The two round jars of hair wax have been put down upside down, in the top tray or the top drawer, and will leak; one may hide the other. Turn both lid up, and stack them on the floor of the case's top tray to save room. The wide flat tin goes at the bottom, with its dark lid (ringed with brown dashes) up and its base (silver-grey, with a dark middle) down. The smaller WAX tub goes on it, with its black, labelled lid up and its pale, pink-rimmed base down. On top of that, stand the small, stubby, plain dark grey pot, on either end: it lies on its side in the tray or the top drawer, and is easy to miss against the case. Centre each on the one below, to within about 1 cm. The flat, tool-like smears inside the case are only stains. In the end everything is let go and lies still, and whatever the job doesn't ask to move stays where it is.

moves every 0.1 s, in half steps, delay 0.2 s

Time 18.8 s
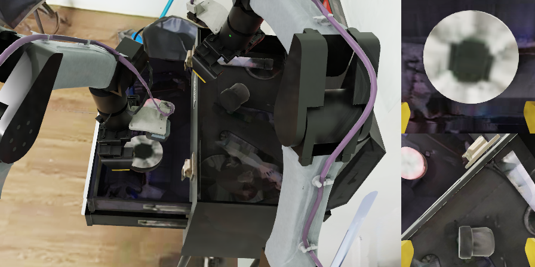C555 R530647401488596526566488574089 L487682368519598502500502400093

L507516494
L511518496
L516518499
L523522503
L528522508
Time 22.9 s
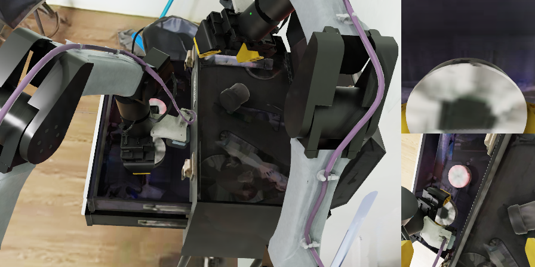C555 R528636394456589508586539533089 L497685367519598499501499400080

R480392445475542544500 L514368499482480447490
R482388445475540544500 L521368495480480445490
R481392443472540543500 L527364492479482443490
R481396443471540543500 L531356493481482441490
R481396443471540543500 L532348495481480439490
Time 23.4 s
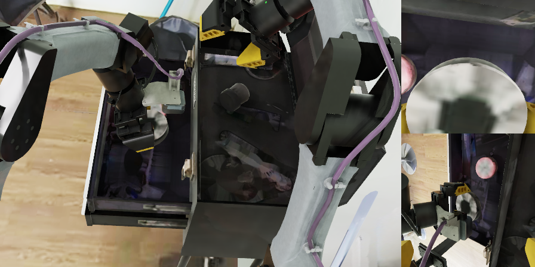C555 R526625387441580507580559504089 L497669371542591496513490401080

R481396441471538543500 L532344497483480438490
R483398440469538544500 L533342499483482438490
R483406440467538544500 L533340499483482438490
R485412442465538545500 L533340499483482438490
R484414446463538547500 L530336498484482436490
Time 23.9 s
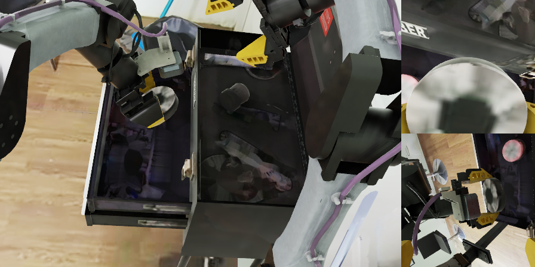C555 R525609380427567512563573475089 L502651374568573495522474406080

R485414450465538546500 L531332501486482436490
R487434460473526537500 L523358503494488446490
R487438466476526538500 L524360505497488447490
R487440470476528540500 L522362506496488446490
R486440472472532543500 L522360506495486440490
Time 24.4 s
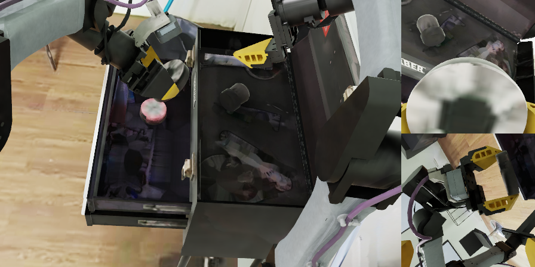C555 R524600374419556516543576451089 L506637376583556497525458413080

R485434479477532544500 L519356504495486438490
R481442488482528541500 L517362504497488441490
R480454494487522536500 L515366505502490444490
R477470505494514528500 L513372501505492448490
R472480510500506520500 L512374497508494451490
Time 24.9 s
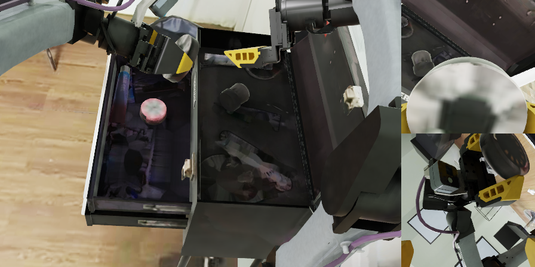C555 R522595371414545523518571432089 L510625379594534506525443422080

R472484510505502515500 L511374496510494451490
R470484504507498513500 L510376492512494452490
R477480497508498510500 L505388485516498462490
R484476491510498508500 L506390480519498465490
R489476486510496506500 L508396480519496467490
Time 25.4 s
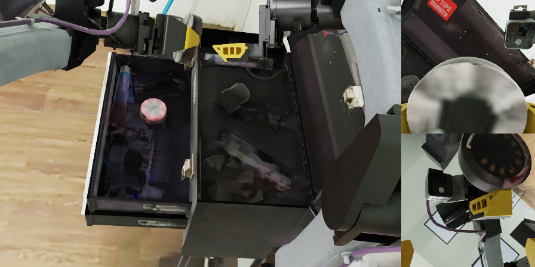C555 R519597375412540527509568427089 L512617383598513515520430431080

R490476484510496506500 L509404477518494468490
R490478482508496507500 L506414480517494474490
R490478482508496507500 L503420485517492476490
R490478484508496507500 L504426489517490476490
R494484489505496505500 L506432490515490476490
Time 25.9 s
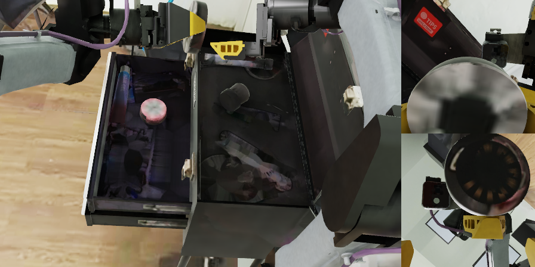C555 R518596375412539528508569428089 L515610382599500517511426433080

R497494495 L504440489516492480490
L500450490515492484490
L496462493514492489490
L494468493514494491490
L496470491515494493490
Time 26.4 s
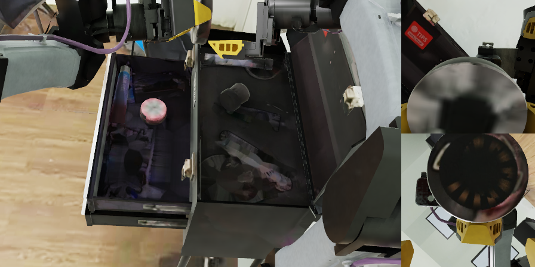C555 R517593373411536527507571430089 L516604382598491520507426433080

L496470491515496493490
L496472491513496493490
L496470491513498495490
L496474493511498496490
L496478493508498498490
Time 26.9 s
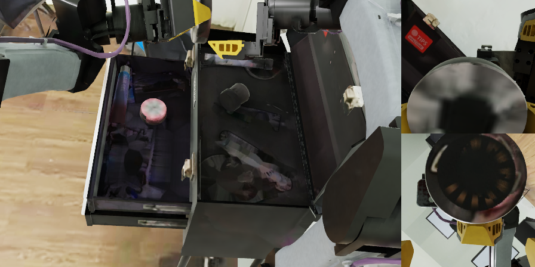C555 R517593373411536527507571430089 L516604382597489522507427432080

L499480494
L499484494
L500492498
hold
L500506502
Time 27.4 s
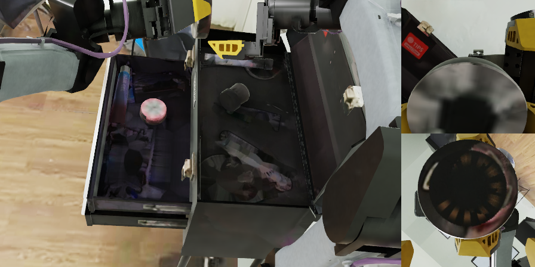C555 R517593373411536527507571430089 L516600381597486522506430429080

L500506502
L500506502
L500506502
L500506502
L500506502
L500506502
L500504502
L500504502
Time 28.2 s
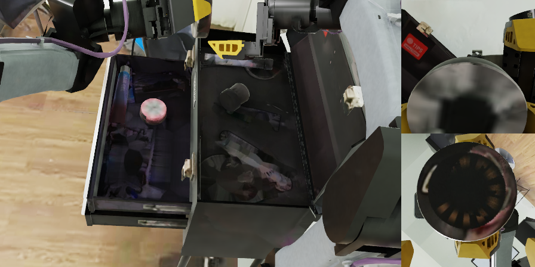C555 R517593373411536527507571430089 L516600381597487522507431428080

hold
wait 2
R492510512
R485520524
R482530532
R483532536
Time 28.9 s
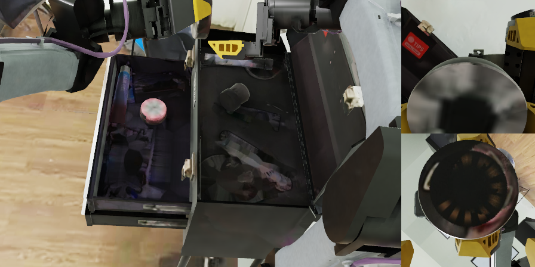C555 R517594373411536527507571430089 L516601381597487522507430429080

R491524533
R494518530
R493514526
R493516526
R493516524
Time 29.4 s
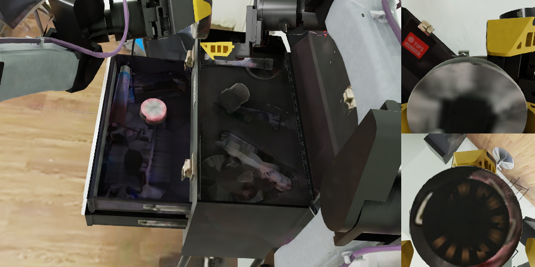C555 R515599378410535526508571430089 L516601381597487522507430429080

R494516522
R494516522
R494514520
R496512517
R495510513
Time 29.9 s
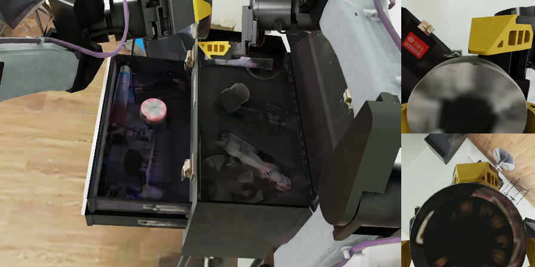C555 R514601380410535526508571430089 L516601381597487522507430429080

R496508511
R496506511
R498506509
R498506509
R498506509
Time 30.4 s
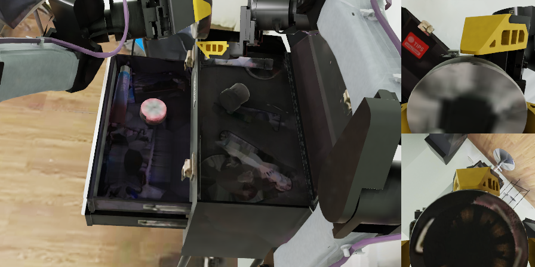C555 R514601381410535526508572431089 L516601381597487522507430429080

R499504506
R501502504
hold
hold
hold
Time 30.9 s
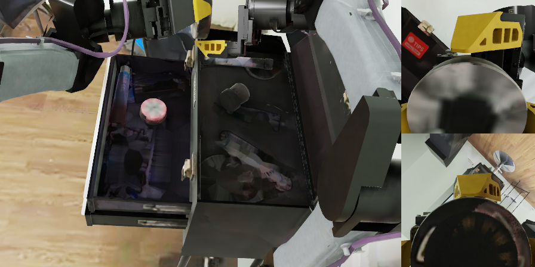C555 R513602382411536527507571430089 L516601381597487522507430429080

R500498500500500500479
R500498500500500500479
R500498500502500502488
R500498500502500502488
R500498500502500500488
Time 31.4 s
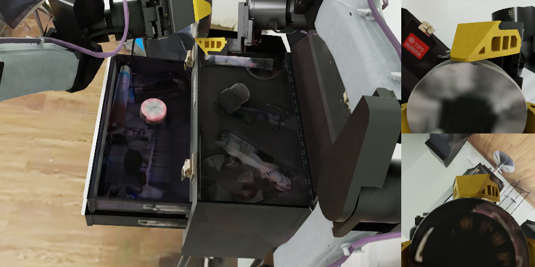C555 R514602382411536527507571430081 L516601381597487523507430429080

L500500500500502500514
L500500498500502500513
L500500498500502500510
R500494498
R499494496
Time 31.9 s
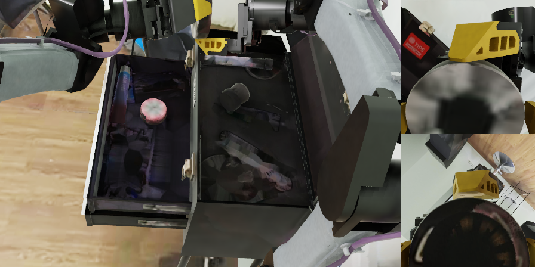C555 R514603382411537528507571430081 L516601381597487523507430429092

R497494497
R502494498 L493500497
R503494497 L487500499
R510494498 L469500497
R518494498 L454502494
R526504498502498491490 L431512494502504508500
R536510496502498481490 L418524491503506516500
R538518498503498467490 L430532487506510525500
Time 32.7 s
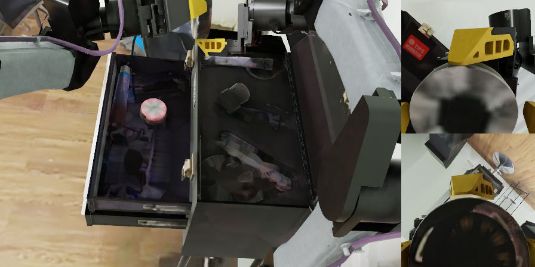C555 R514603382411537528508571430081 L512600382597487522507431428092

R535526492505500456490 L445542483507512531500
R532540487505500448490 L464554483505514534500
R529552483504500444490 L471554488505514534500
R529556483504500442490 L474554491505514532490
R527556482506498441490 L473554489504512530490
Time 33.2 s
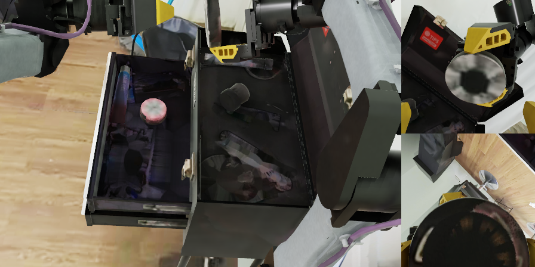C555 R520608382421554529522569431081 L501605383598499519514438423092

R530560479508498441490 L473566489502514530494
R536566476507500439490 L474580491501514531500
R543570472507500439490 L472598496497514535500
R546562476511500438490 L472620496494514538500
R551554483515500439490 L472636496493514542500
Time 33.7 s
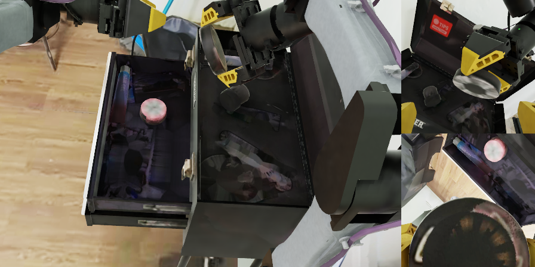C555 R523624379445579527546555431081 L498609385598516514520453414082

R555552488518498441490 L472642496495512544500
R548534496518500453490 L476620491494510536500
R555532498518500453490 L476616491496510538500
R559534499518500453490 L478614494498510539500
R553526499517498457490 L481600496497510535500
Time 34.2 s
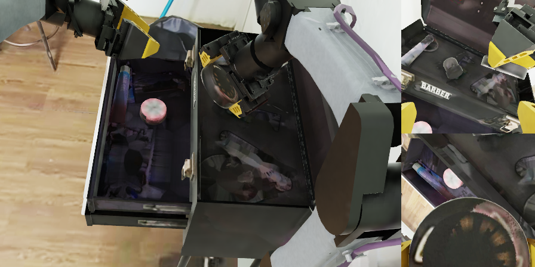C555 R529637374468591527561542432081 L496626388593535510524463410082

R559530497516498453490 L484608493497510535500
R567532500518498451490 L487614495498512539500
R562524501517498457490 L490598492495510534500
R570524501516500453490 L496602491495512536500
R577522504518498451490 L497608488496512538500
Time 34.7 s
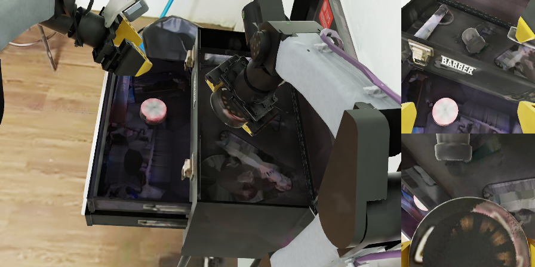C555 R537648371489595530570528434081 L493640393584553511527477407082

R570516503517498455490 L497596488495512534500
R577516504516498450490 L497604488496512538500
R586516508517500445490 L496608491499514541500
R574506511516500453490 L493590487497512533500
R568504510515502458490 L495592485498512537500
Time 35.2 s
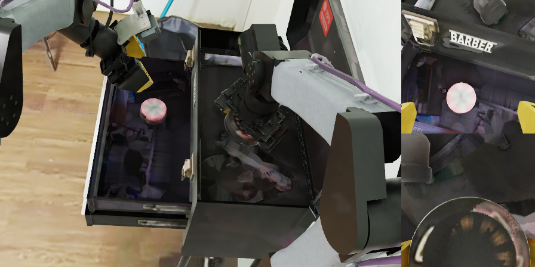C555 R547659369512594533576512436081 L494655396571570512525491404082

R559502516514502462490 L495592487498512539500
R550498512514502468490 L495580487497510533500
R539510510509502476490 L499578486496508529500
R531518510508502480490 L497576484495506524500
R528524508504502483490 L497572488496506521500
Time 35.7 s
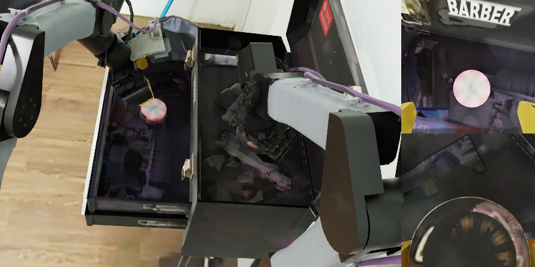C555 R553663368524590537578505437081 L495665397558580512521500402082

R526526507502502483490 L499570486493506516500
R524520507503502485490 L501566484492504510500
R524514507503502485490 L501558484492504508500
R524512505503504485490 L500554482491504506500
R524506505503504485490 L501556477487504505500
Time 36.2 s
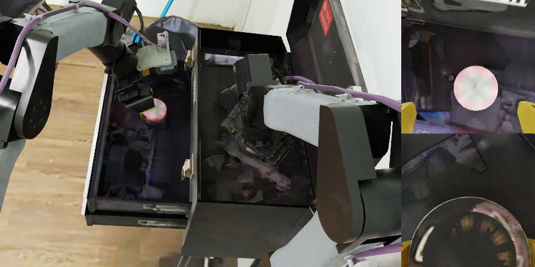C555 R554668369526589538578504438081 L496671398552584514520504402082

R525502503503504485490 L503560475487504505500
R525498501501504485490 L503562475487502505500
R525496501501504485490 L501552475487502505500
R524496499501504485490 L498548474487502505500
R524496499501504485490 L496548470485502505500
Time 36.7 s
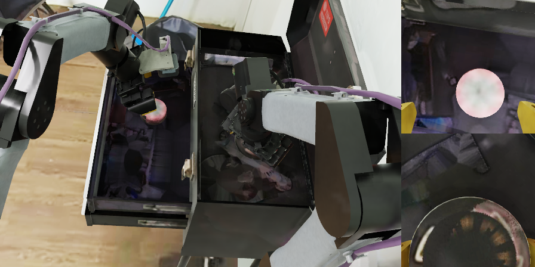C555 R554670370526588539578505438081 L497674399551584515519506402082

R522498499499502488490 L494548471485502505500
R516498499500502490490 L494548471485502505500
R512500499499502494490 L494548471485502505500
R508500498 L494542471485502505500
R504500499 L494530475486502503500
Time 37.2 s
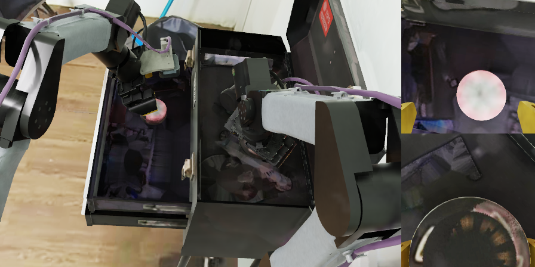C555 R556669370531587539578501437081 L497675399551585515519506402082

L495516479490502502500
L497506484494502501500
L497502486
L500498490
L501496496
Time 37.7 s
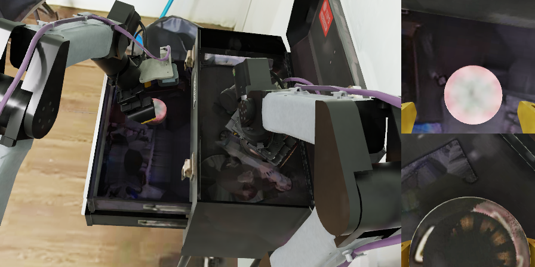C555 R557669370532586539578500437081 L497680397550586511518502402082

L502494498
L502494500
L502494502
L502494502
L502494502
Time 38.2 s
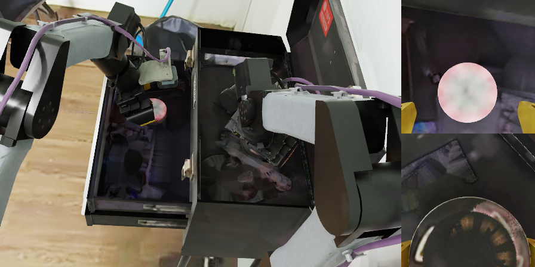C555 R557669370532586539578500437081 L496681396550586509518500402082

L502494502
L500494502
L500494502
L500494502
R498508500 L507512503
R498516502 L511530504
R498518502 L517542504
R499518504 L520554506
R497510507 L518558508
R497510505 L515554511
R497508503504498501514 L509542512
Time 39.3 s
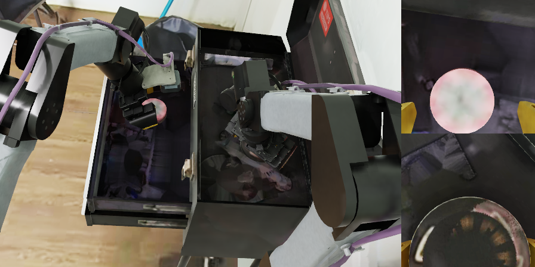C555 R557671369532587537577498437081 L499683395550586508516500401082

R498508500502500502513 L507532515502494500500
R498508500502500502510 L505524513502494500500
R498508498 L505522513502494500500
R499508496 L503522514502494500463
R499508496 L503522512502494500463
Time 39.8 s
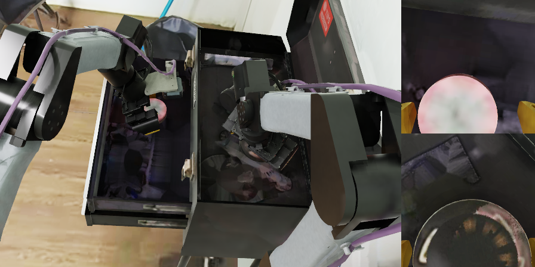C555 R557671370532586539577500437092 L500687395550586507515500401082

R499506496 L501522512500494500480
R498504498 L500522508500494500487
L500522508500496500487
L499520506500498500487
R498488500 L498520502
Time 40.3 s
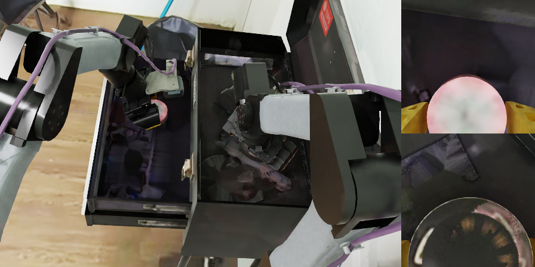C555 R557672370532586539577500437092 L500687396550586509517500401059

R498474500 L497520503
R498458500 L496520501
R498440500 L496520501
R497420505 L496514501
R497410507 L496508501
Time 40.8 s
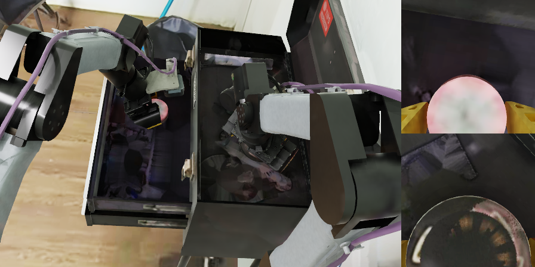C555 R557672369532587537577498437092 L501687396551586510518500402059

R487412505500502510500 L496486501
R476416501494504518500 L496464499
R457420499488508531500 L496438499497496497490
R442424498484512540500 L495414497492492490490
R431430494480514547500 L497392495487484476490
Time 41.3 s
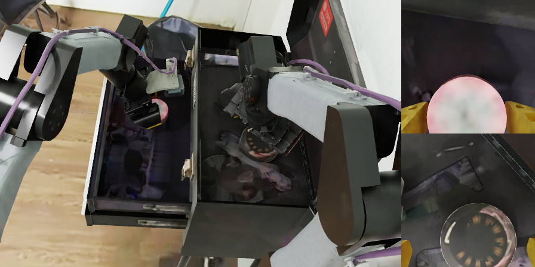C555 R555659372529588538577502436092 L501687396551586510518500402059

R427440491474514551500 L502372491482480465490
R423448486468514552496 L503354493482476457490
R425450484468514552500 L499338494484474452490
R444464477474510538500 L499354494492482461490
R450462476476510538500 L504356489491482459490
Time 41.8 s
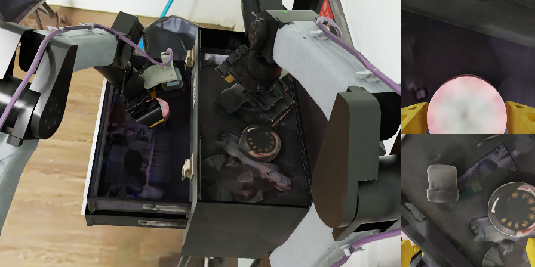C555 R544645378506595532570518431090 L501683394558581506528487405059

R449458480474512540500 L507358486488482455490
R445444491474514549500 L505350485487478450490
R443440494473514553500 L505336493490474445490
R457456483476510540500 L504350501498482455490
R458460478476510540500 L505346503500482455490
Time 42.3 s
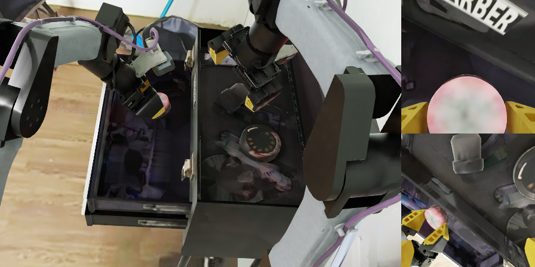C555 R535637380486596522560526425089 L500673390571570504538467413059

R457456479474510542500 L506346501500482453490
R457446489474512551500 L504342489495478450490
R465456489478510540500 L502354498501484459490
R464456483476510542500 L502346502503484456490
R459454482475510546500 L502344500502482453490
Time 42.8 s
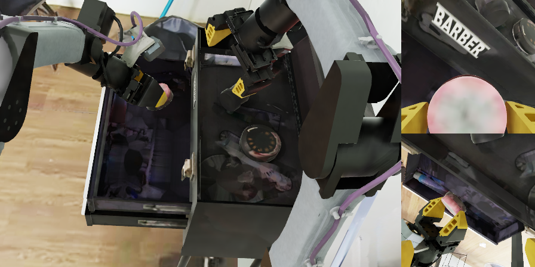C555 R529630382463592515547532418089 L501661388583555510544449426059

R458446487475512553500 L497340488497478449490
R468456484478508542500 L497354495505486458490
R466456485477508544500 L498346498507484458490
R464452483476508548500 L498344498506482454490
R463450488475512553500 L496344489502480451490
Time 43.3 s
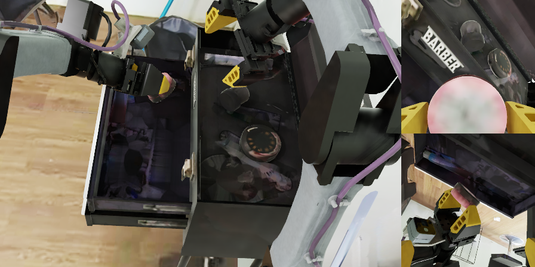C555 R525626382445583509536534413089 L502650386589541518543434438059

R470458486478510542500 L495356495510486459490
R468456486479510543500 L495350497512486461490
R466454487478510550500 L496348493511484459490
R464454487475512556500 L495346485506480454490
R463462488475510553500 L497344486506476452490
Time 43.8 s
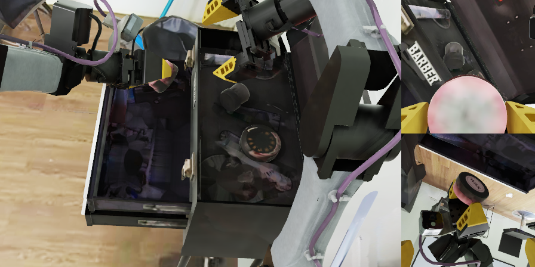C555 R521622383430571507525533409089 L502642385592527527537420452059

R457468489478508548500 L498344490508472451490
R464468494485506536500 L497360497515478464490
R461472492491504526500 L499362496515478464490
R459470490494502520500 L497366497515476464490
R463468488497500515500 L494376493516476468490
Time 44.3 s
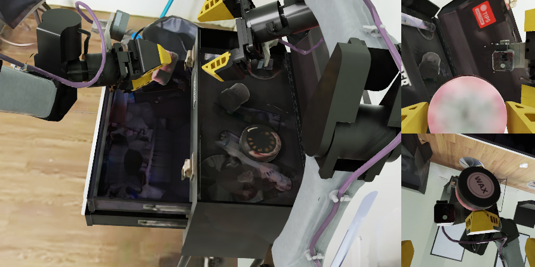C555 R517620382417555505512527405089 L502633382592512537524408468059

R460462484499498515500 L494378493516476468490
R464458483501498514500 L492378493516476468490
R467458481501498512500 L490380494515474466490
R471456480501498512500 L492382493518476468490
R477454478503498512500 L495382495518476470490
